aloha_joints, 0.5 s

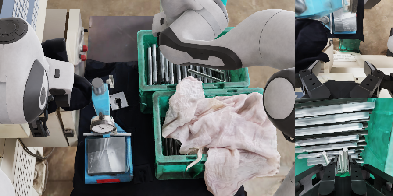R joints -31 36 49 -108 -47 120 -88, 610 -139 123, 2 -23 -97, 100 -8 4, 18. L joints 1 -40 0 -154 0 114 46, 331 236 298, -1 0 -100, -100 0 1, 85. Camera -117 4 1222, 47 0 -88, -1 -100 0
[0.015, -0.697, 0.002, -2.685, 0.004, 1.982, 0.796, 1.00, -0.541, 0.625, 0.863, -1.877, -0.827, 2.095, -1.541, 0.22]

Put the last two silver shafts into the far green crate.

[0.015, -0.697, 0.002, -2.685, 0.004, 1.982, 0.796, 1.00, -0.557, 0.626, 0.855, -1.894, -0.849, 2.123, -1.551, 0.43]
